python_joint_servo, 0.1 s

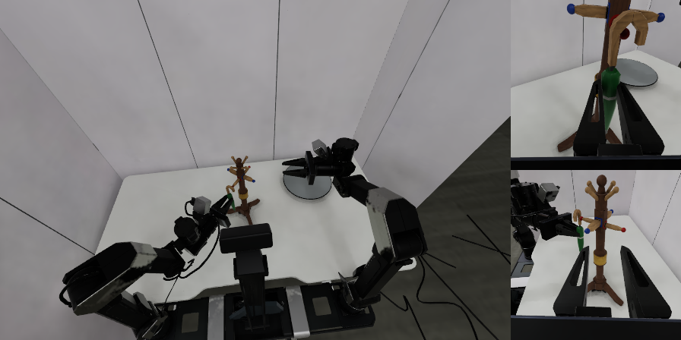R joints 6 96 -65 -26 77 -5, 326 -143 297, 13 99 -2, 99 -13 -1, 35. L joints -51 93 -24 -70 12 -6, 288 57 209, 79 -62 2, -62 -78 12, 17. Camera -122 -13 809, 66 -4 -75, -10 -99 -3
right.servo_j([0.105, 1.684, -1.134, -0.460, 1.339, -0.086])
right.gripper.move(0.035)
left.servo_j([-0.885, 1.618, -0.426, -1.225, 0.209, -0.102])
left.gripper.move(0.017)

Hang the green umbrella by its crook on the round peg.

right.gripper.move(0.036)
left.servo_j([-0.880, 1.632, -0.445, -1.221, 0.204, -0.105])
left.gripper.move(0.000)
